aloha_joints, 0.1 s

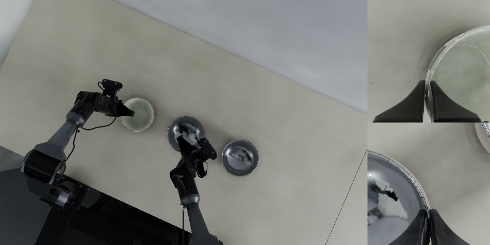R joints 45 112 -72 -24 44 93, 338 -66 80, 36 -7 -93, -53 -83 -15, 5. L joints 2 112 -66 -23 48 9, 357 245 58, 5 -28 -96, 11 -95 28, 4. Camera 373 -3 1327, 3 1 -100, 42 -91 0
[0.032, 1.955, -1.152, -0.399, 0.845, 0.158, 0.04, 0.779, 1.959, -1.261, -0.423, 0.763, 1.630, 0.05]

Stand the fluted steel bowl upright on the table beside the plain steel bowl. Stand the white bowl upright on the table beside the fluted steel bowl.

[0.041, 1.976, -1.134, -0.416, 0.825, 0.167, 0.00, 0.801, 1.967, -1.227, -0.446, 0.722, 1.673, 0.00]
